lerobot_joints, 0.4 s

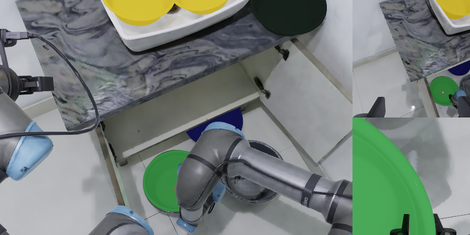R joints -37 -199 -73 -9 98 120, 338 -20 -632, -23 -10 -97, -90 -36 25, 30. L joints -47 -54 -110 -85 72 40, 376 358 431, 49 -1 -87, -1 -100 1, 87. Camera -49 79 1160, 41 -3 -91, -8 -100 0
{"right_j1.pos": -37.1, "right_j2.pos": -199.1, "right_j3.pos": -73.0, "right_j4.pos": -9.1, "right_j5.pos": 97.9, "right_j6.pos": 120.1, "right_grip.pos": 34, "left_j1.pos": -46.6, "left_j2.pos": -53.7, "left_j3.pos": -110.3, "left_j4.pos": -85.0, "left_j5.pos": 71.6, "left_j6.pos": 40.1, "left_grip.pos": 100}

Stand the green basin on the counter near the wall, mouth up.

{"right_j1.pos": -32.1, "right_j2.pos": -194.3, "right_j3.pos": -89.7, "right_j4.pos": 16.5, "right_j5.pos": 89.9, "right_j6.pos": 125.6, "right_grip.pos": 0, "left_j1.pos": -46.6, "left_j2.pos": -53.7, "left_j3.pos": -110.3, "left_j4.pos": -85.0, "left_j5.pos": 71.6, "left_j6.pos": 40.1, "left_grip.pos": 100}
